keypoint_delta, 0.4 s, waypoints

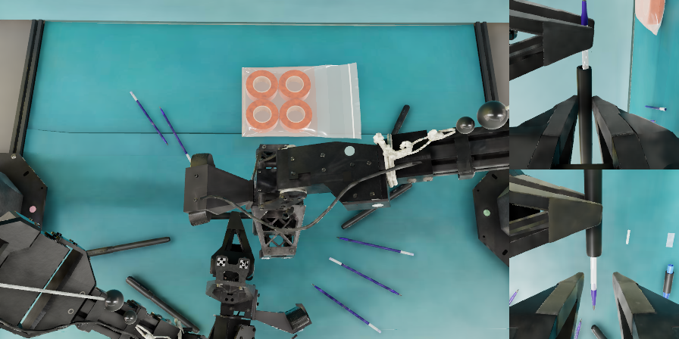R 20 694 149, -11 99 0, -3 0 100, 20. L -26 699 137, 11 -1 99, -3 100 1, 9. Camera 801, 0 95 30, 100 0 0

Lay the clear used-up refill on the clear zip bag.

R500500497501500495500500504 L500500500500491500500509500
